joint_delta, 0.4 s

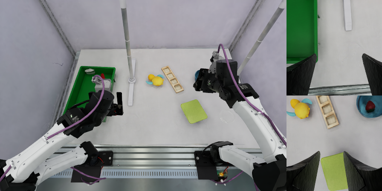R joints 11 63 57 -34 -2 16, 305 -226 211, 74 18 -64, 4 -97 -23, 43. L joints -46 47 48 -45 -31 -29, 211 190 201, 80 -10 -59, -8 -99 6, 85. Camera -118 20 847, 50 3 -87, 0 -100 -4

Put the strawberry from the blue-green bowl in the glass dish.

R428667672399446409499
